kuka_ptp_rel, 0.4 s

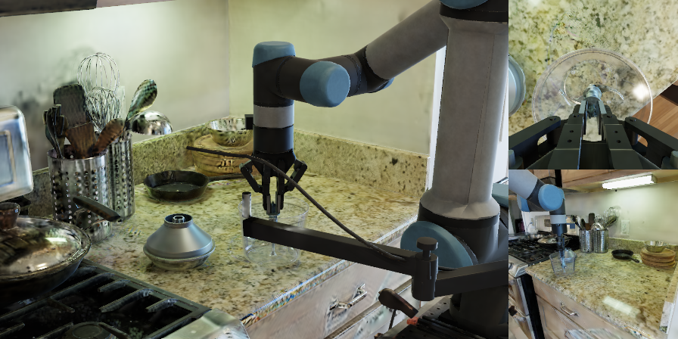R joints -187 -92 126 -123 -90 34, 424 80 114, 0 0 -100, -66 -75 0, 12. Camera -476 1146 620, 63 -71 -30, -75 -66 0

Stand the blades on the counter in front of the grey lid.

PTP_REL {A1 0.01, A2 -1.77, A3 -2.30, A4 4.07, A5 0.00, A6 0.01}
GRIP(0.0)
